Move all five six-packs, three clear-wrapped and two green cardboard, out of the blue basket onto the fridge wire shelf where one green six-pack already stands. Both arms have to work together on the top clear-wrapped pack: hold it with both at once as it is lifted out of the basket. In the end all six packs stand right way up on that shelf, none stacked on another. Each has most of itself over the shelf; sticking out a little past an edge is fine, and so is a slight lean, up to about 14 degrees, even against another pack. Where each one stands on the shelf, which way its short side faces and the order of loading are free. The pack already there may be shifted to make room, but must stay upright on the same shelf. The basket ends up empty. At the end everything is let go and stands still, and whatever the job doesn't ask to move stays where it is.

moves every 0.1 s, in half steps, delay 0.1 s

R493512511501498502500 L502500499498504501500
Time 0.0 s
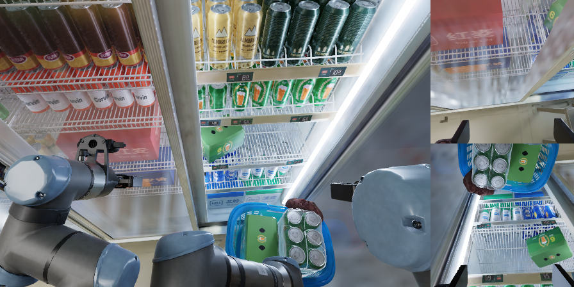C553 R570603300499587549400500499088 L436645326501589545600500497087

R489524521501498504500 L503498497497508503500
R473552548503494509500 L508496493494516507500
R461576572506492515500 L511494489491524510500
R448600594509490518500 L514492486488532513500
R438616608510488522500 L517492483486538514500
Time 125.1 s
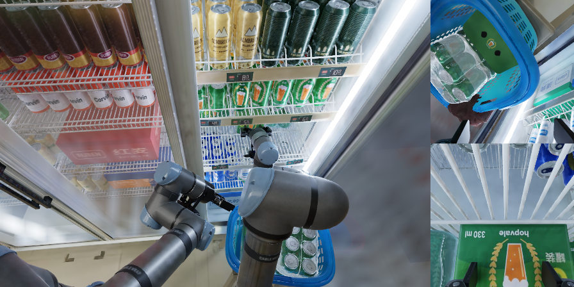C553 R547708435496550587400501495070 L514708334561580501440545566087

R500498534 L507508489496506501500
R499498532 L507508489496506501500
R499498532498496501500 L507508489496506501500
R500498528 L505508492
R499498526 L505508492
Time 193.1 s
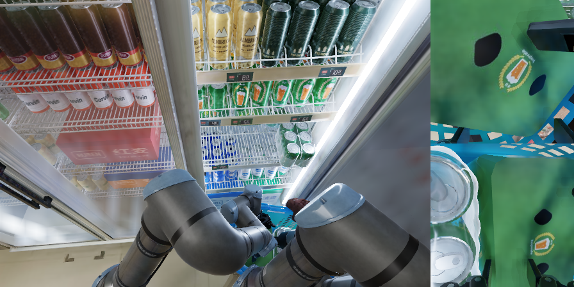C553 R561767312465592517408462514041 L537770299496580440551450430087

R487500494 L515494505
R487500494 L515494505
R485500495 L517492504
R485502495 L517492504
R485500493 L517490504
R483500494 L517490504
R483498494 L517488504
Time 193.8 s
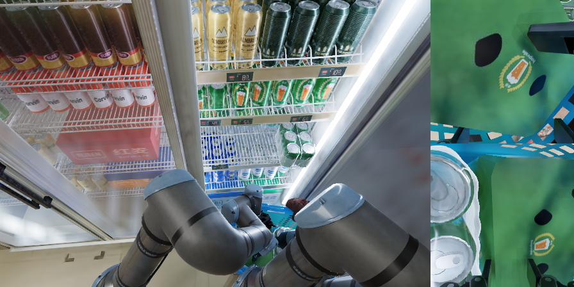C553 R561767312465592517408463514041 L537770299496580440551450430088

R483498494 L517486504
R483496494 L518484504
R483494494 L519482506
R480490492 L519480506
R480488492 L519478506
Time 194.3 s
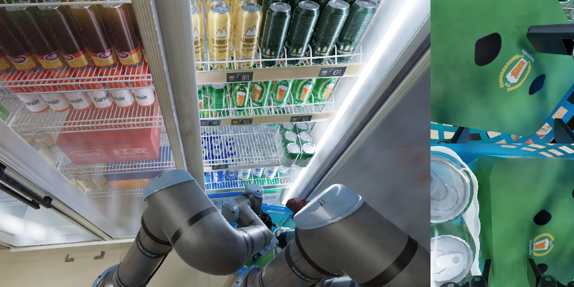C553 R561767312466592517408463514041 L537770299496580440551450430088

R480488492 L519478506
R480486492 L517478504
R480486492 L517478504
R478484493 L517476504
R481486494 L517478504
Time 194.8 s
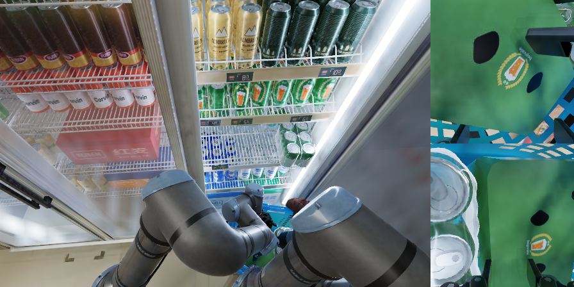C553 R561766312465592517408463514041 L537768299496580440551450430088

R483488494 L517482504
R488492496 L517482504
R490496497 L517484504
R492498496 L515490505
R492498496 L512492504
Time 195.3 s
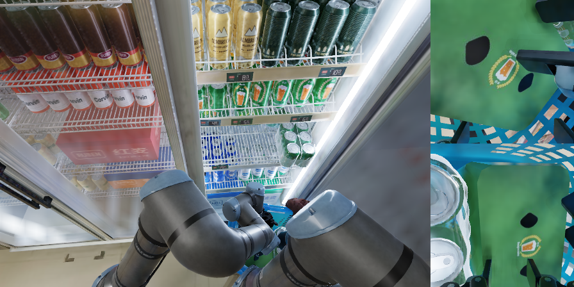C553 R559765311464592516409462514041 L539767300497580440551450430087

R494498496 L512494504
R495500498 L510496505
R495500498 L510496505
R492500496 L510496505
R492500496 L510496503
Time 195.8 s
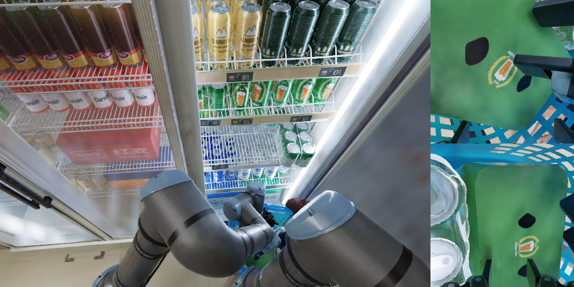C553 R559764311464592517409462514040 L539766300497580440551450430087

R492500495 L510496503
R492502495 L510498503
R492502495 L510498503
R492502495 L510498503
R492502495 L510498503
R492502495 L510498503
R492502495 L510498503
R492502495 L510498503
R492502495 L510498503
R493502494 L507498502
R496502495 L507498502
R496502495 L505498502
R499502496 L504498500
R500502496 L503498501
R503502497 L502498499
R504502499
R506502500 L500496500
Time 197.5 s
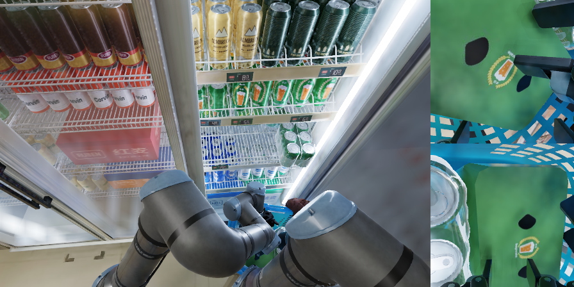C553 R559764311464592516409462514040 L539766300497580440551450430087

R509502501 L499496498
R509502501 L497496499
R509502501 L497498497
R509500501 L497498497
R509500501 L495498498
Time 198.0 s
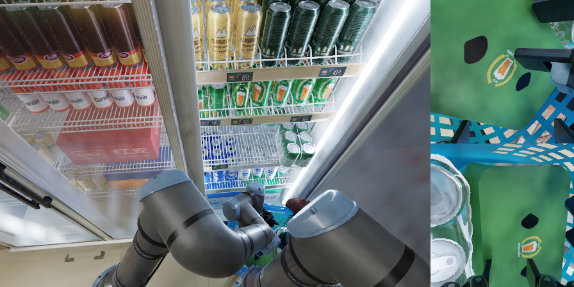C553 R559765311464592516409461514040 L539766300497580440550450430087

R509500501 L495498498
R507500502 L497498499
R506500500
R504500500
hold
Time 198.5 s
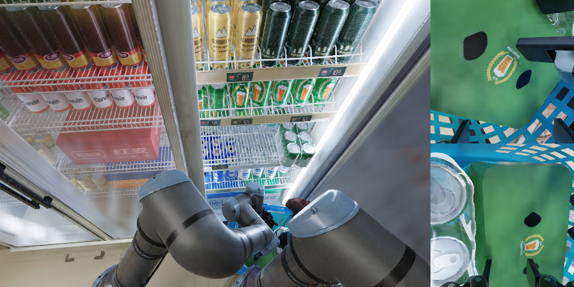C553 R561765311464592516409461514040 L538766299497580440550450430087

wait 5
R503502501 L498502501500498500500
R505504502500500496500 L496504501
R508506504 L494504502501498497500
R510506505502500493500 L494506502
R508508504502500493500 L494510502501498497500
R508508504502500493500 L496512501501498497500
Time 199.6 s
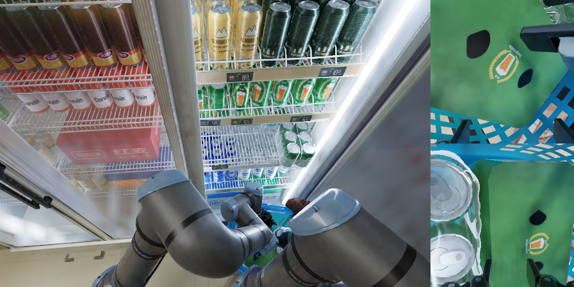C553 R562765312465592517408463514040 L538766300498580441550449430087

R503510501 L496516501503498497500
R502510499 L498518501
R500508500 L497518499
R497508499 L497518499
R497506499 L497518499499498498500
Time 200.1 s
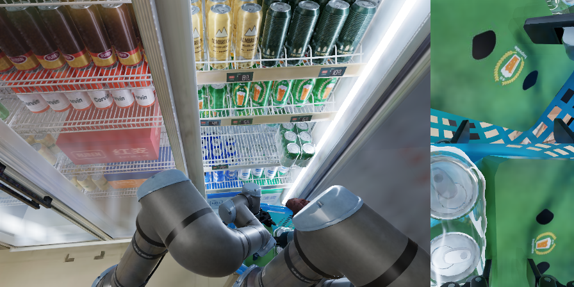C553 R563767312468593517407465514040 L538768300500581442550449430087

R497506499 L497516499
R499506498 L497516499
R500500500 L500500500
L500500500
R497490499
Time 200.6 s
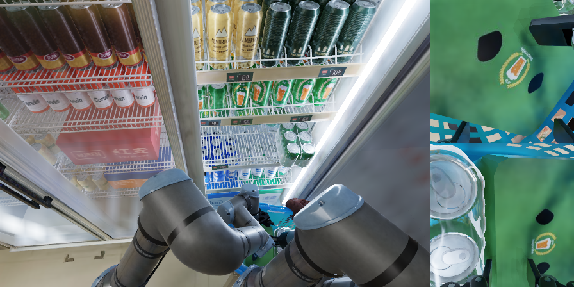C553 R563767312468593518407465514040 L538770300502581442550449430087

R496488500
R496488500
R496492501
R498496501
hold
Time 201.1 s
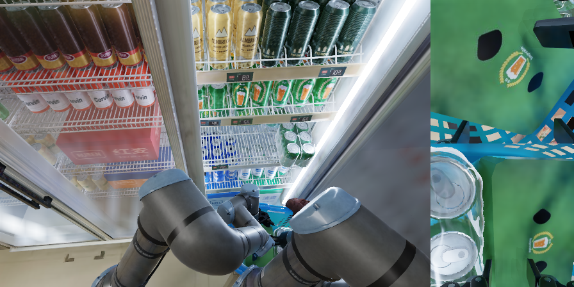C553 R562766312468593517407465514040 L537769300502581441550449430087

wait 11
R497500499 L499504498
R496500500 L499506498502502499500
R494500500 L499510498
R491502499 L499514496
R494502500 L499512496
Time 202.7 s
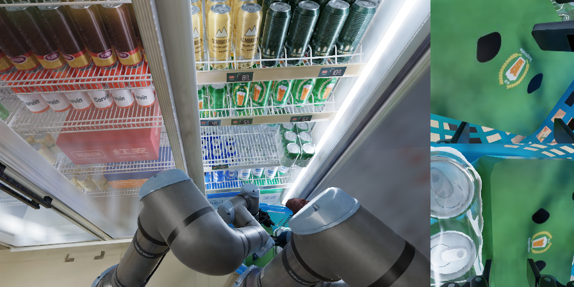C553 R562765312468593517407466514040 L538770300502581442550449430087

R496502500 L499512496
R496504500 L499512498
R497504499 L499510498
R497504499 L497510499
R497506499 L497510499
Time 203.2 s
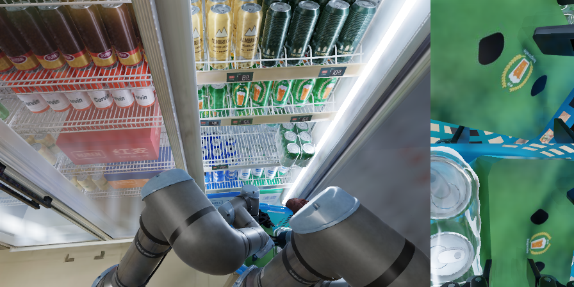C553 R561766312468593517407466514040 L538771300501582442550449430087

R499504498 L499508498
R500504500 L499508498
R500506500 L499508498
R500506500 L499508498
R499506498 L499508498
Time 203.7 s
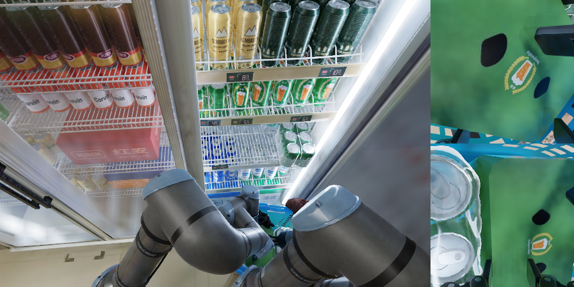C553 R562767312468593517407466514041 L538772300501582442549449429087

R499506498 L499508498
R499506498 L499508498
R499506498 L499506498
R499506498 L499504498
R499504498
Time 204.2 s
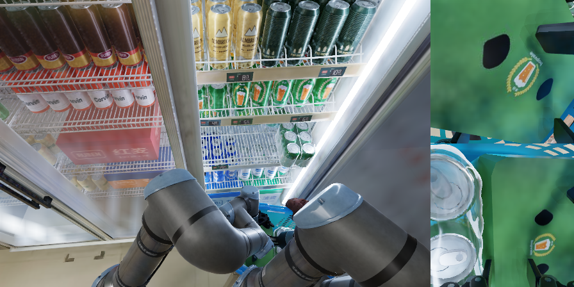C553 R562767312468593517407466514041 L538773300501582442549449429087

hold
R500500500 L500500500
hold
hold
hold
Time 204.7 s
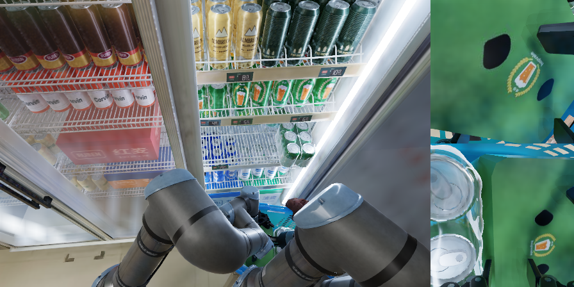C553 R562767312468593517407466514041 L538773300501582442550449430087

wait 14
R499498498
R497496499 L498500501
R496496500
R494496500 L496500500
R494498500
R493498498
R491498499
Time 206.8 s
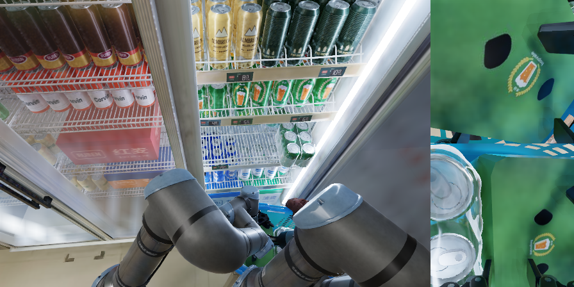C553 R562767312468593517407466514041 L537773300501582442550449430087

R491498499
R489498500
R489498500
R491500499
R493500498
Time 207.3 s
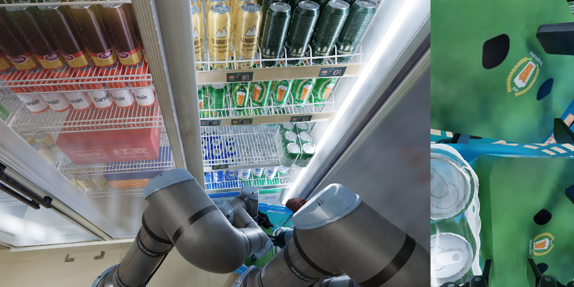C553 R561767312468593517407466514041 L537773300501582442550449430087

R495500498
R497500497
hold
R501500497
hold
R503500497
R503500497
hold
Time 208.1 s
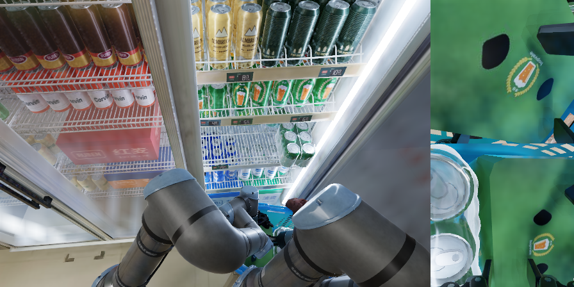C553 R561767312468593517407465514041 L537773300501582442550449430087

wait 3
R502500499
R502502499
R502504499
R502506499
R502506499
R500506500
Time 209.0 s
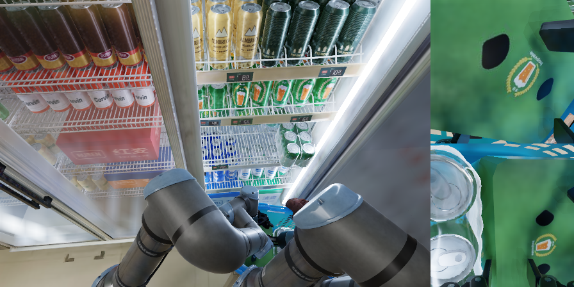C553 R562767312468593517407466514041 L537773300501582442550449430087

R500504500
hold
R498502501 L503500501
hold
R496502501 L504500500
R494502500 L504500500
R494502500 L504502499
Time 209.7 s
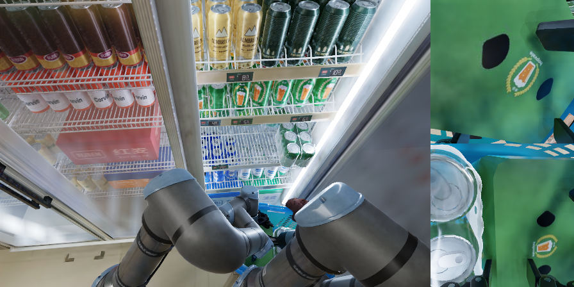C553 R562768312468593517407466514040 L537773300501581442550449430087

R492502501 L506502498
R492502501 L506502498
R494502500 L504502499
R493502498 L504502499
R500500500 L500500500
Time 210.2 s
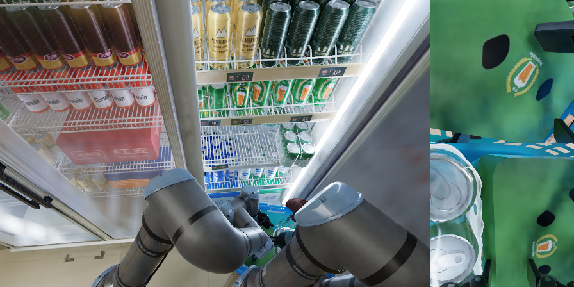C553 R562768312469593517407466514041 L537773300501581442550449430088

hold
L498500501
L496500501
R500498500 L494498502
R500496500 L492498501
R500494500 L492498501
R500494500 L491498499
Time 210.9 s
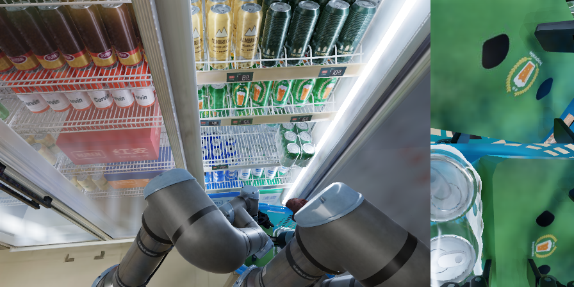C553 R562768312468593517407466514041 L537773300501581442549449430087

L494500500
L494500500
L494500500
L494500500
L496500500
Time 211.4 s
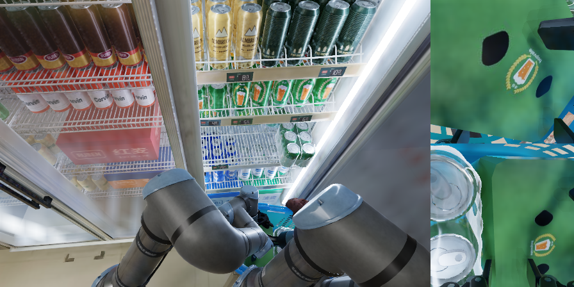C553 R562767312468593517407465514041 L537772300502581442549449430087

L496502500
L496502500
L496502501
L496502501
L496502501
L496502501
L496502501
L496502501
L496502500
L496502500
L496502501
L496502501
L496502501
R500502500 L496502501
L496502501
R500504500 L498502501
R500504500 L498504501
R500504500 L498504501
L498506501
L498506501
R500502500 L498506501
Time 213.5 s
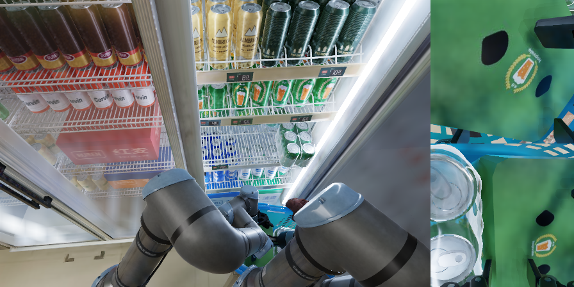C553 R562768312468593517407465514041 L537772300502581442549449430087

L498506501
L497506499
L497504499
L497504499
L497504499
L497502499
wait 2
L497502499
R499500498
R497500499 L499502498
R496502500 L502502499
R496502500
R493502498 L502502499
R493500498 L504500499
R493500498 L504500499
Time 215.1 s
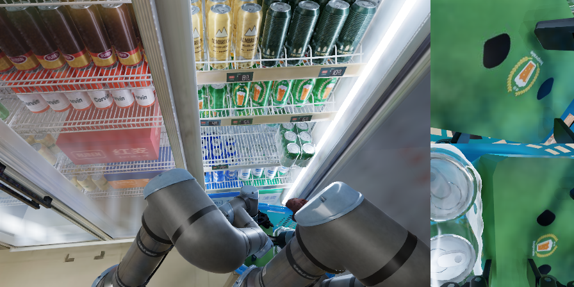C553 R562768312468593517407466514041 L537773300502582442550449430087

R493500498 L504500500
R491500499 L506500500
R490500497 L506498500
R490500497 L509498501
R489500498 L510498503
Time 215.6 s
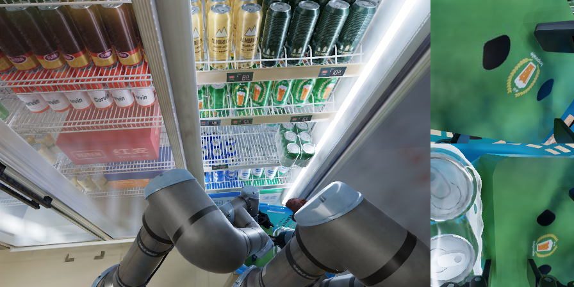C553 R562768312469593517407466514041 L537773300501581442550449430088

R488500496 L511496502
R488500496 L511496502
R485500495 L514496503
R485500495 L514496503
R485502495 L514496503
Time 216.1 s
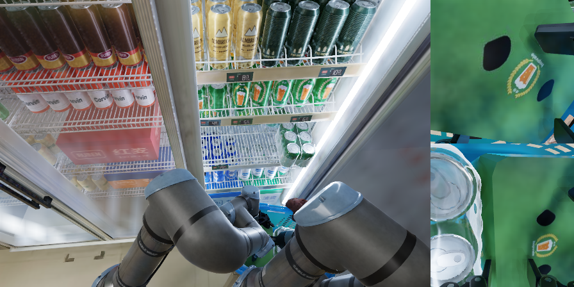C553 R562768313469594518407467514041 L537773300500581442551450430088

R485502495 L514494503
R485502495 L514494503
R485500495 L514494503
R483500494 L515492505
R483500494 L515492505
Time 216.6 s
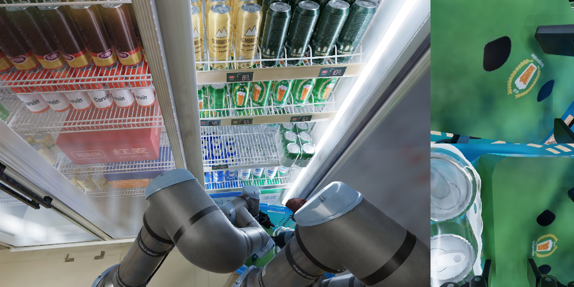C553 R562768313470594518407467514041 L537773300500581442551450430088

R483498494 L517490504
R483496494 L517488504
R483496494 L517486504
R483494494 L517482504
R483492494 L517480504
R485490493 L517478504
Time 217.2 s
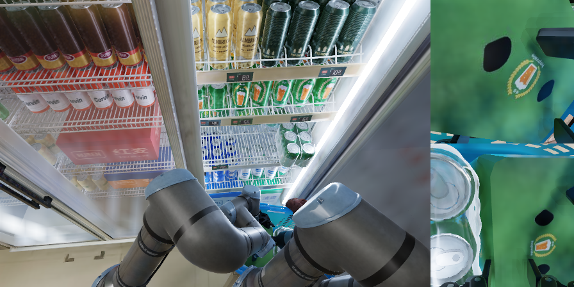C553 R561767313470594518407467514041 L537773300499581441551450430088

R485490493 L518476504
R485488493 L518476504
R485488493 L518476504
R483490494 L518478504
R483490494 L518478504
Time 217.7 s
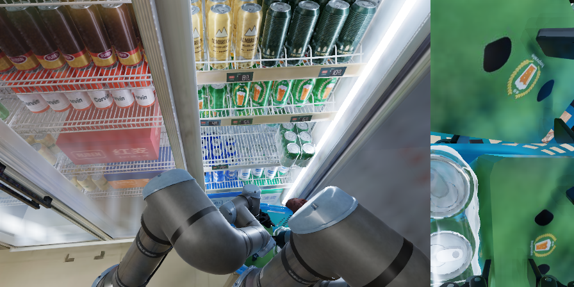C553 R561766312470594518407467514041 L537771300499581441551450430088

R483494494 L517480504
R483496494 L517484504
R485498493 L517486504
R485500493 L517488504
R485500495 L514488503
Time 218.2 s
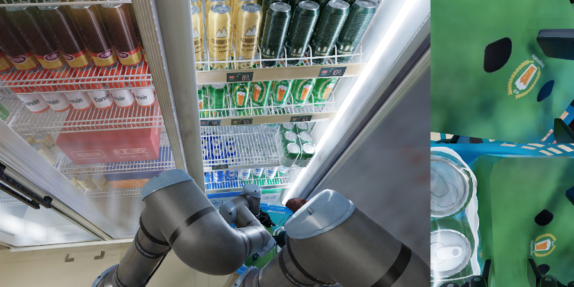C553 R561764312470594518407467514041 L537770300499581441551450430088

R485502495 L514488503
R487502494 L514488503
R488502496 L514490503
R488502496 L514490503
R488500496 L514490503
R488500496 L514490503
R488500496 L514490503
R488500496 L514490503
R488500496 L514490503
R488500496 L514490503
R488500496 L514490503
R488500496 L514490503
R500500500500500500500 L500500500500500500500
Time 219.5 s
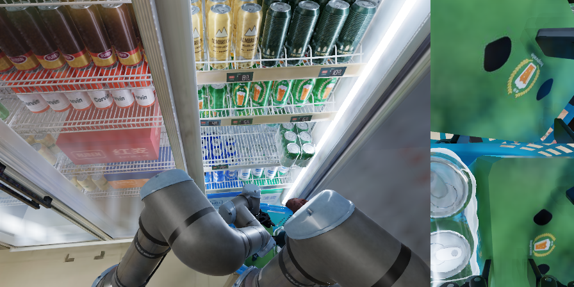C553 R561764312469594517407467514041 L537770300500581442551450430088

R500500500 L500500500500500500500
L494502500
L496502500
hold
hold
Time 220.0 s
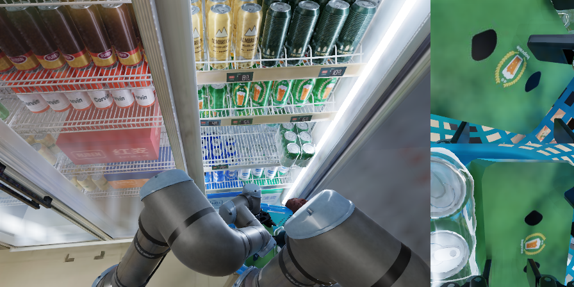C553 R561764312469594518407467514041 L538769300500581442550450430087

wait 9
R503502501501500502500 L501502502
R505504502 L501504504
R508508505500500504500 L501508504501500497500
R511510507 L502510506
R510510505 L501512504
R508510504 L501514502
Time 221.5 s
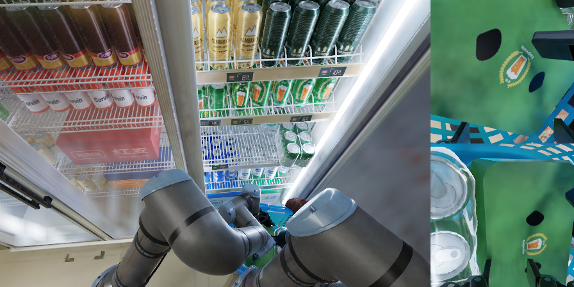C553 R561765312468593517407466514041 L538770300501581442550449430087

R505508502 L500512500
R505508502 L500512500
R505506502 L500512500
R500500500 L500500500
L500500500
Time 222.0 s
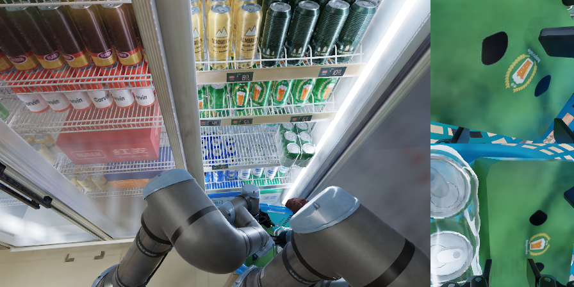C553 R562766313468593517407465514040 L538772301501582442550449429087

R499490496
R497480497
R497482497
R497486499
R497492499
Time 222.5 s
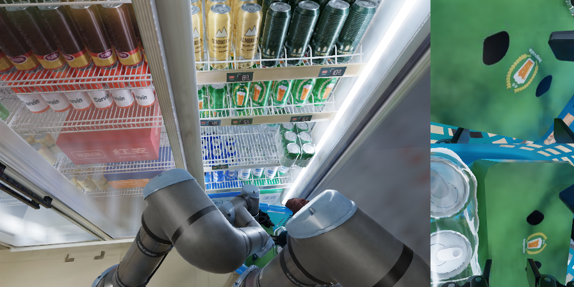C553 R562764312468593517407465514040 L538772301501582442550449430087

R498496501
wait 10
R502502499
R504502500
R505504502 L500502500
R507504502
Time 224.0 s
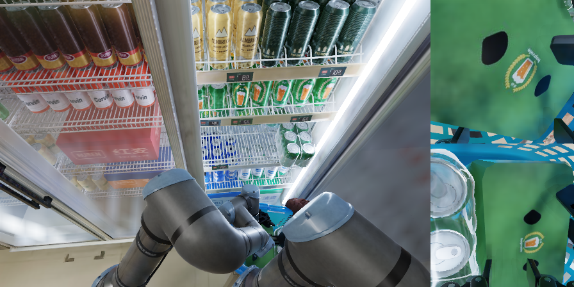C553 R561764312467593517407465514040 L538772301501582442550449430087

R507504502
R507504502 L500504500
R507504502 L500504500
R507504502 L499504498
R505504502 L499504498
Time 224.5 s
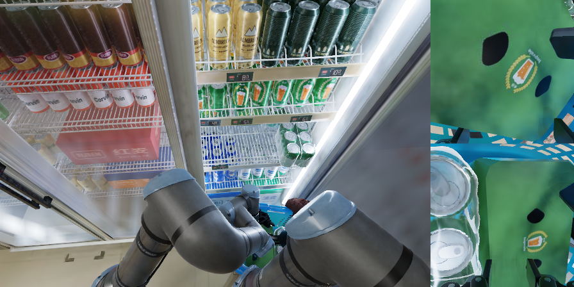C553 R562764313467593517407465514040 L538772301501582442550449430087

R505506502 L500504500
R504504500
R503506501 L499504498
R502506499
R502506499 L500504500
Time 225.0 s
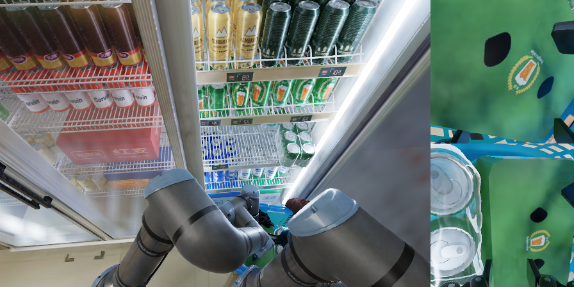C553 R563765313467593517407465514040 L538773301501582442550449430087

R502506499
R502506499
R500506500
R499504498
R499504498
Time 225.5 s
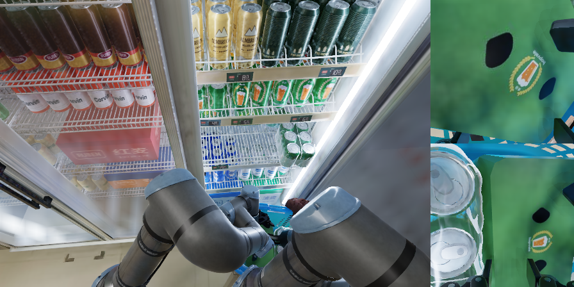C553 R563766313468593517407465514040 L538773301501582442550449430087

R499504498
R499504498
R499504498
R499504498
R500504500
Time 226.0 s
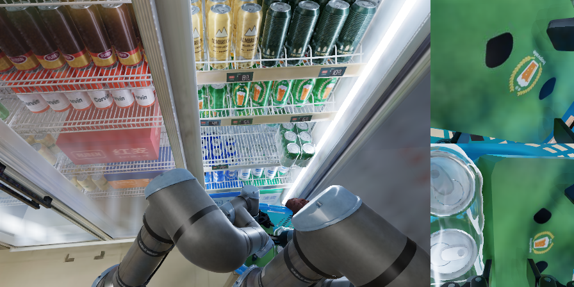C553 R563766313468593517407465514040 L538773301501582442550449430087

R500504500
hold
hold
hold
hold
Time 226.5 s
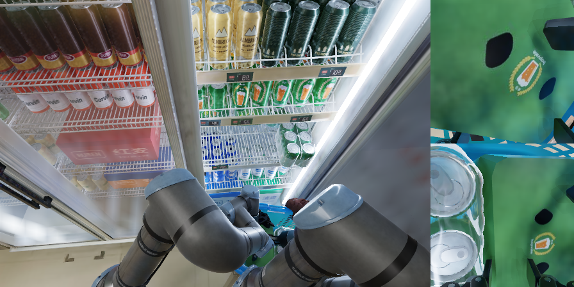C553 R563767313468593517407465514040 L538773301501582442550449430087

hold
R498500501
R496500500
R496500500
R494500500
R494500500
R494500500
R492500501
R492500501
R492500501
